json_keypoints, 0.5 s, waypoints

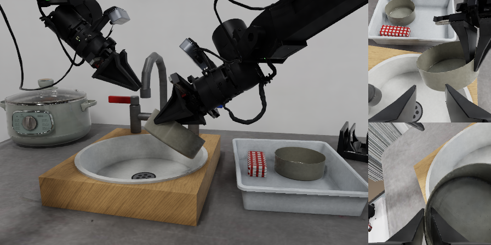R 298 58 173, 1 85 -53, 79 -33 -51, 6. L 361 127 226, 10 -73 -68, -99 -13 -1, 30. Camera -215 -75 311, 95 17 -26, 18 -98 0
{"right": {"points": [296.8, -44.4, 236.3, 287.2, 61.8, 179.7, 308.1, 53.3, 166.2]}, "left": {"points": [349.3, 214.2, 307.1, 336.3, 123.3, 225.8, 386.1, 129.7, 226.2]}}

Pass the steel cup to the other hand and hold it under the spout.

{"right": {"points": [257.4, -60.9, 249.3, 254.2, 14.2, 155.2, 273.8, 10.5, 153.8]}, "left": {"points": [365.9, 87.0, 296.5, 338.1, 9.0, 206.2, 387.4, 8.5, 204.9]}}
